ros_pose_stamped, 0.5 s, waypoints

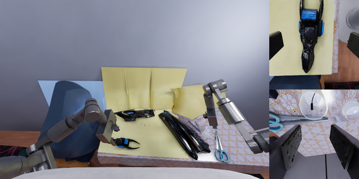R 516 -550 118, -17 -44 -88, 93 -36 1, 40. L 424 127 123, -3 -27 -96, -99 10 0, 94. Base. Camera 57 0 841, 76 1 -65, 0 -100 -1
right_pose: {position: {x: 0.5160, y: -0.5504, z: 0.1180}, orientation: {x: 0.802, y: 0.546, z: -0.199, w: 0.139}}
right_gripper: {position: 0.0397}
left_pose: {position: {x: 0.4242, y: 0.1268, z: 0.1234}, orientation: {x: 0.664, y: -0.735, z: 0.092, w: 0.101}}
left_gripper: {position: 0.0938}
base: {forward: 0.0000, left: 0.0000, turn_left: 0.000}

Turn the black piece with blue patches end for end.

right_pose: {position: {x: 0.5161, y: -0.5503, z: 0.1181}, orientation: {x: 0.801, y: 0.547, z: -0.199, w: 0.139}}
right_gripper: {position: 0.0399}
left_pose: {position: {x: 0.4308, y: 0.1021, z: 0.0808}, orientation: {x: 0.658, y: -0.750, z: 0.044, w: 0.049}}
base: {forward: 0.0000, left: 0.0001, turn_left: 0.002}
